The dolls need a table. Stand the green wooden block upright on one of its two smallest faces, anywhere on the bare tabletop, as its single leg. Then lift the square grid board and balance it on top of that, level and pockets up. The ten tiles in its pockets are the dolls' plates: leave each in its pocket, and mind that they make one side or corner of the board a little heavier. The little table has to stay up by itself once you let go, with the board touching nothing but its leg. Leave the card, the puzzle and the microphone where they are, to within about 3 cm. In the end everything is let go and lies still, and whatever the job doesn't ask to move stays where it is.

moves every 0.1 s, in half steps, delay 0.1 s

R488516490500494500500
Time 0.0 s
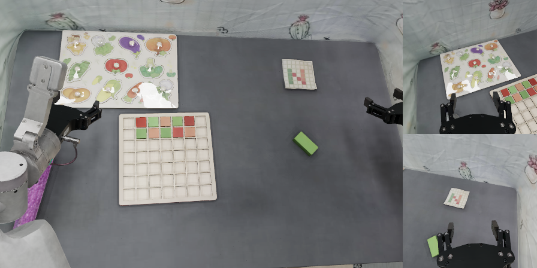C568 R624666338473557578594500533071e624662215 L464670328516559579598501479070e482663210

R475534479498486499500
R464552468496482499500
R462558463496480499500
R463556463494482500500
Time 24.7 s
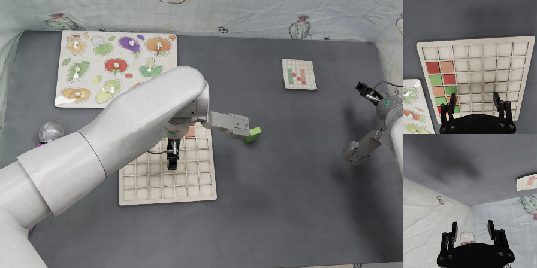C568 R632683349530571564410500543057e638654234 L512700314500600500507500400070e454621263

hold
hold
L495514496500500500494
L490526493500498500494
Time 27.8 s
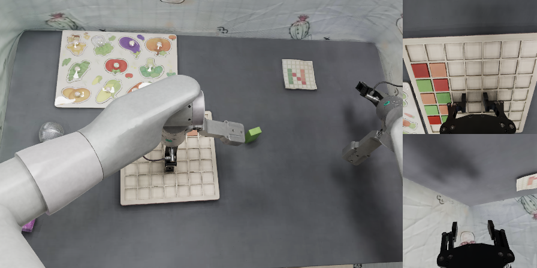C568 R632683349530571564410500543057e638655234 L511704312500600500509500400031e454617265

L558422516501508498500
L574418517501508498500e541436549
L579446521503508499500e555448551
L569474528506506502500
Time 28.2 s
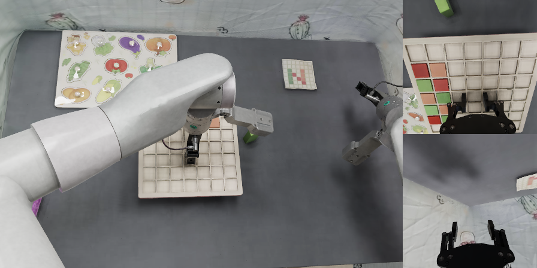C568 R632683349530571564410500543057e638655234 L523691314501600499505499400031e459609272

L570494518501504503500
L547496511
L548496509500504500500
L558498514e555478524
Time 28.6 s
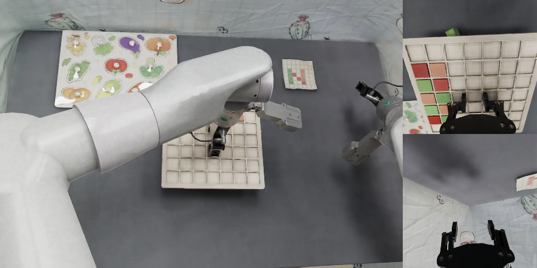C568 R632683349530571564410500543057e638655234 L535689317500600500502500400031e470607278

L575496514500506500500e571476527
L543494518
L541498511
L547500511498502499500
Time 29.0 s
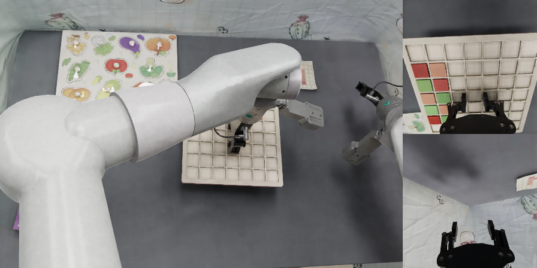C568 R632683349530571564410500543057e638655234 L546689319500600501500501400031e481604282

L553500506
L540502506500504500500e544484508
L524500503e527480507
L518498510
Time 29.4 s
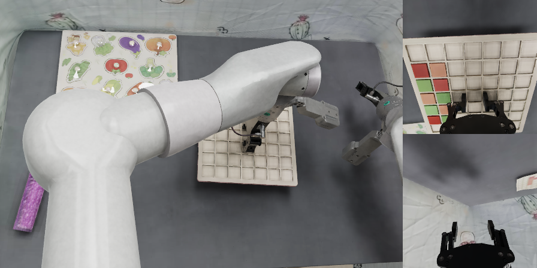C568 R632683349530571564410500543057e638655234 L554690320500600499498499400031e489604283

L518502508
L520506504
L516506503
L513504504
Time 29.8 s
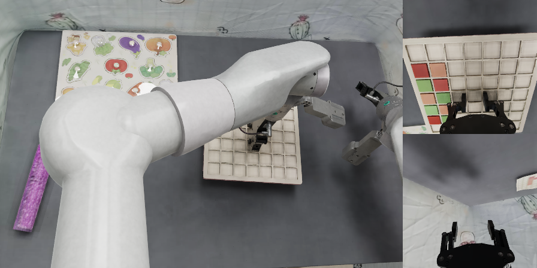C568 R632683349530571564410500543057e638655234 L558691321500600500497500400031e493603283

L513502504
L513502504e516490501
L514504502e516488501
L506498506
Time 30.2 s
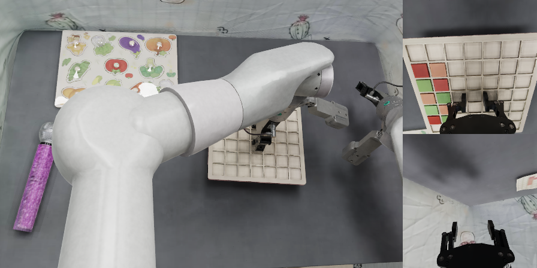C568 R632683349530571564410500543057e638655234 L560692322500600500498499400031e496603284

L501496503
L501496503
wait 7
L499504502
L497510503
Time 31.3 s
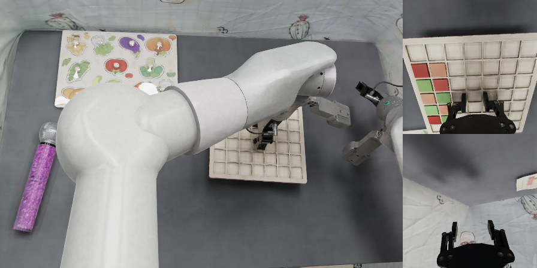C568 R632683349530571564410500543057e638655234 L561692322500600500497500400031e497603284

L497512503
L497512501
L500510500
L500508500500500500514
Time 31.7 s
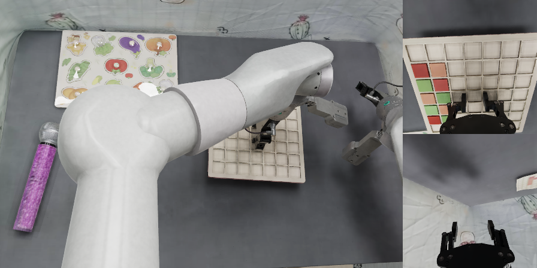C568 R632683349530571564410500543057e638655234 L560694323500600500497500400031e497603284

L500504500500500500508
L498502499500500500505
hold
hold
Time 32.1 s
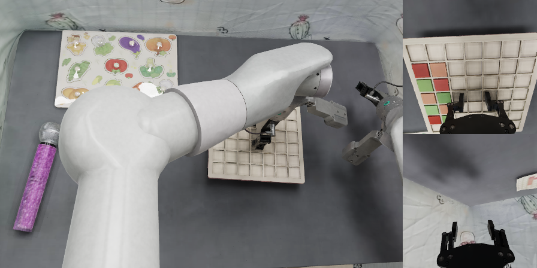C568 R632683349530571564410500543057e638655234 L560694323500600500497500400040e497603284

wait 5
L500482500
L500462500
L489448503500502500500
L477446501501506498500
L453448502503512499500
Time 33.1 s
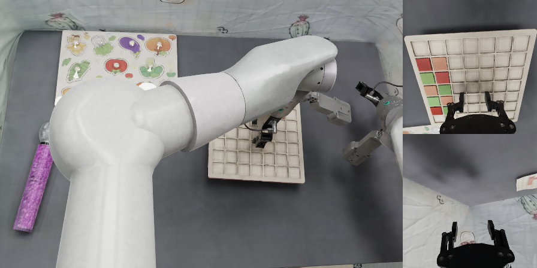C568 R632683349530571564410500543057e638655234 L559688322500600499496499400039e494599284

L439448500502516501500
L439456501502516501500
L447462502500514500500
L468478500500506500500e478464495
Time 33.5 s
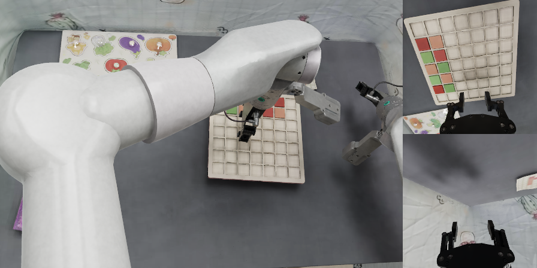C568 R632683349530571564410500543057e638655234 L548679322500600500485500401039e484592283

L489490503e498476499
L499496504
hold
hold
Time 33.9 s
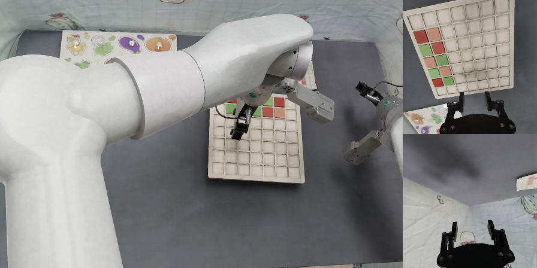C568 R632683349530571564410500543057e638655234 L545677322500600500484500401039e481588283

hold
hold
hold
hold
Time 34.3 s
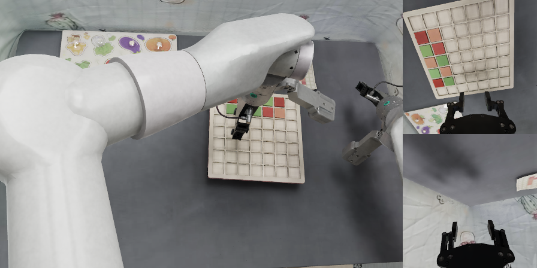C568 R632683349530571564410500543057e638655234 L545677322500600500484500401039e481588283

hold
hold
hold
hold
